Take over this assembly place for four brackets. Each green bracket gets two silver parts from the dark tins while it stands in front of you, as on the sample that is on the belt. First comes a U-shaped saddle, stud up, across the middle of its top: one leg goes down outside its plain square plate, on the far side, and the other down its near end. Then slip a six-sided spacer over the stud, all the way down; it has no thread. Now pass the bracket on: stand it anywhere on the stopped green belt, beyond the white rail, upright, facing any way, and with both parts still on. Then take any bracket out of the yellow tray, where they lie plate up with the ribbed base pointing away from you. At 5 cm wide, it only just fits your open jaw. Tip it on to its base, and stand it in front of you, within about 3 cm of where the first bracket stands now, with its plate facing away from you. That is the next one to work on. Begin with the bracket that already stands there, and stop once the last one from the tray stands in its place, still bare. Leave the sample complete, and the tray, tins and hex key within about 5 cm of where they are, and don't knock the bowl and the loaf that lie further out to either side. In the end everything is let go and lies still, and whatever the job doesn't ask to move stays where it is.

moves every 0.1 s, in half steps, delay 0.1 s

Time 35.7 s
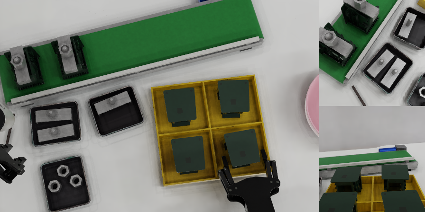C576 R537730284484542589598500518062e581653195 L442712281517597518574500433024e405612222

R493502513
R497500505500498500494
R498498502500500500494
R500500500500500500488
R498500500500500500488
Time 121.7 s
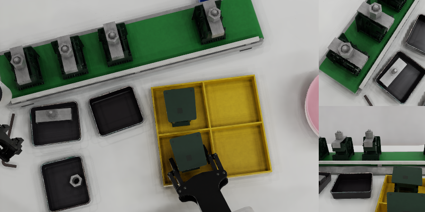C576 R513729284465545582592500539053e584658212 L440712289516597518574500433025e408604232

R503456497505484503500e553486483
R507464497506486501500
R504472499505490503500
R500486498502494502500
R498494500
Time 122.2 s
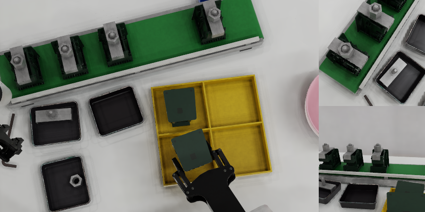C576 R514722284456541580587500548053e593656211 L440712289516597518574500433025e408604232

hold
hold
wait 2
R514496501498494498506
R530490505497488497500
R551482512490484491500
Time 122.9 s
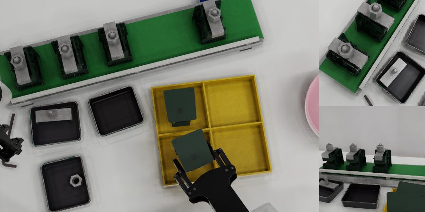C576 R515721284453542578586500552053e597655211 L440712289516597518574500433025e408604232

R560476514484478488500e588450493
R543478510488488497500
R522484513489498493500
R500494500486496491500
R497484505477500493500e532492587
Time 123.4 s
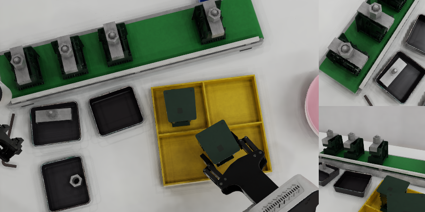C576 R525718286450554567579497562053e610648214 L440712289516597518574500433025e408604232

R490484508471500483500
R478482507468500478500
R461482499468502478500
R453484498470506479500e403532593
R437484488471510481500e372538567
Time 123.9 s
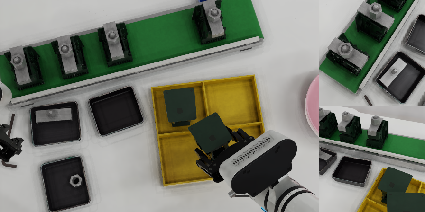C576 R522715288463578551580499560053e606649241 L440712289516597518574500433025e408604232

R428488482471512481500
R444494483482508488500
R449498482484510490500
R444504477478514487500e389486538
R440500476480512489500e400476545
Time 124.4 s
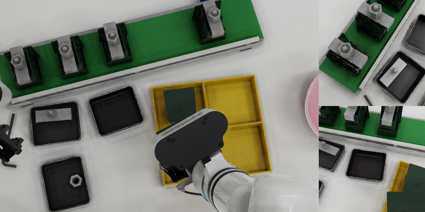C576 R508714284478591536586500552053e578653253 L440712289516597518574500433025e408604232

R443504479482510488500
R440512474480514489500
R438510474481514492500
R453518479480518489500e422428546
R464528477476524488500e425428532
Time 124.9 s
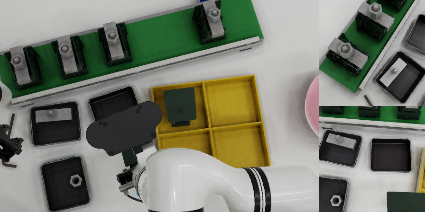C576 R493716276490597520592501540053e555643264 L440712289516597518574500433025e408604232

R488536489476524488500
R505542497477522491500
R511544496483518494500
R505542497491510496500
R503534505
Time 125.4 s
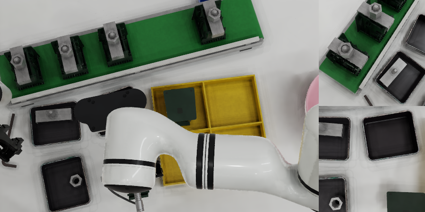C576 R490726273499600503597500523053e544633267 L440712289516597518574500433025e408604232

R499526514
R498516518
R498512520500500500506
R498508516
R501506513
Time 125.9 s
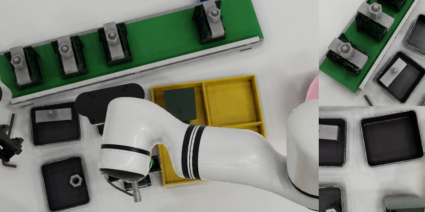C576 R490730276500600501597500523050e541630267 L440712289516597518574500433025e408604232

R502506511502502500514
R503504507502502498512
R504502501500500498509
hold
hold
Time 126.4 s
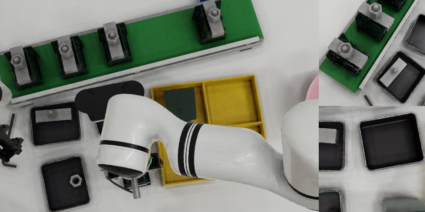C576 R490731278500600502597500522061e540629267 L440712289516597518574500433025e408604232

hold
hold
R500486498
R501472496502500500500
R509450496506498501500
R521438497508496502500
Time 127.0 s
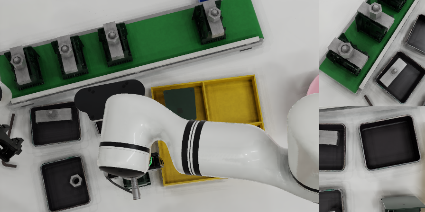C576 R490727277500600503598500522061e542628270 L440712289516597518574500433025e408604232

R517454498506496501500e527466537
R533472508508496502500e537468537
R553474518512494503500
R565476521512492503500
R566480517510492502500
